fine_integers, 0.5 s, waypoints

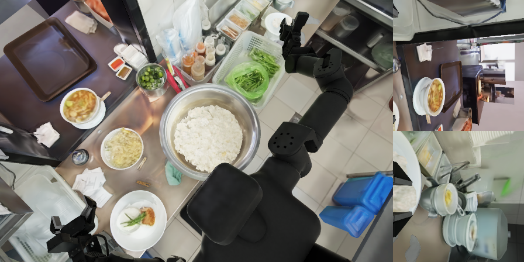R 308 -904 193, 48 -83 -27, -87 -50 -1, 34. L 465 338 308, 94 -24 -24, -26 -97 -3, 107. Camera 163 8 1059, 16 -19 -97, -77 -63 0
30848,-90353,19323,18312,-10657,13889,3351,46473,33776,30812,23484,-3375,18467,10660

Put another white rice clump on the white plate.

31160,-90912,18124,18344,-10673,13858,4851,46473,33776,30812,23484,-3375,18467,10660
